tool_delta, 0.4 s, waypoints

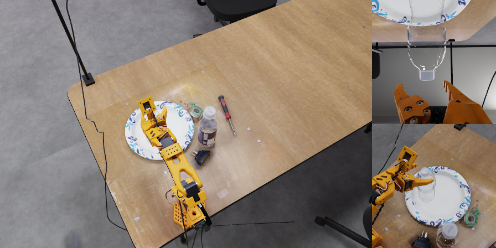R -113 711 482, -46 34 82, -88 -1 -48, 63. Camera 908, 0 85 53, 100 0 0

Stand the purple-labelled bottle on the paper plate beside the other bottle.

R514400423549499518501
